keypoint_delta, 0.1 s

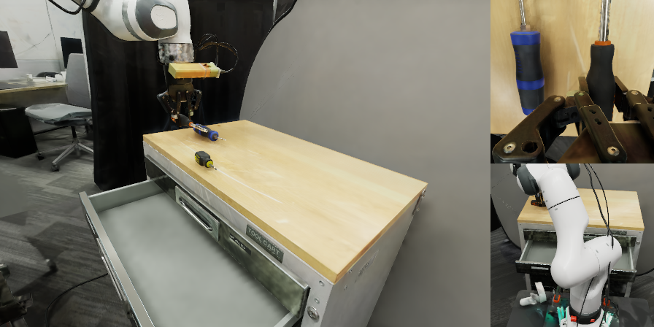R -178 199 736, 6 100 4, -73 7 -67, 30. Camera 265, 3 41 91, 100 -7 0

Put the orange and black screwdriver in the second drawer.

R491499490477502481521498521
